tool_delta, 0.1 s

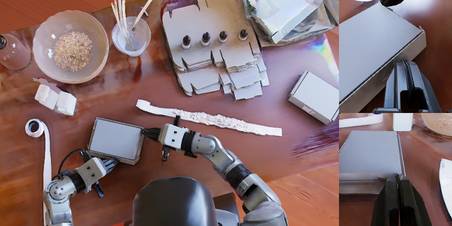R -62 997 116, -94 25 24, 25 0 97, 0. L -141 1008 39, 73 51 45, 52 2 -86, 0. Camera 1029, 0 99 16, 100 0 0

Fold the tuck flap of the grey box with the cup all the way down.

R495498499501497501500 L501498506499501499500
